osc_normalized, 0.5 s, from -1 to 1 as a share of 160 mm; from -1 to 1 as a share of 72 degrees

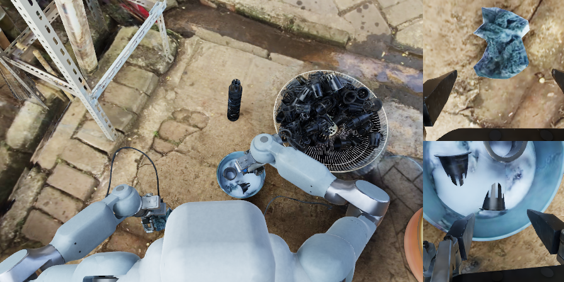R 438 -155 123, 12 6 -99, 89 43 14, 62. L 251 233 119, 0 -18 -98, -100 -4 0, 101. Camera -4 2 1545, 36 0 -93, -4 -100 -2

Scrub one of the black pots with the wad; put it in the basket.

[-0.007, 0.004, -0.136, -0.001, 0.000, -0.062, -0.22, -0.012, -0.057, -0.149, -0.001, -0.002, 0.006, -1.00]
